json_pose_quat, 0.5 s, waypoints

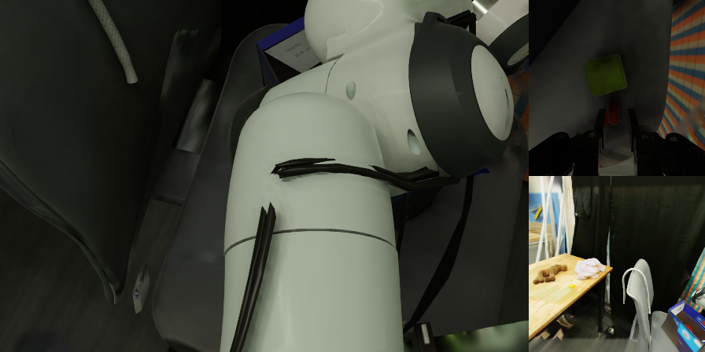R 587 -334 -348, -2 11 -99, 85 -52 -8, 25. Camera 0 23 810, 40 -5 -91, -14 -99 -1
{"arm": {"position": [0.587, -0.334, -0.348], "rotation": [0.054, -0.873, -0.485, -0.017], "gripper": 0.025}}

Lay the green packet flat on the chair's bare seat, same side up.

{"arm": {"position": [0.573, -0.311, -0.184], "rotation": [0.059, -0.872, -0.485, -0.013], "gripper": 0.010}}
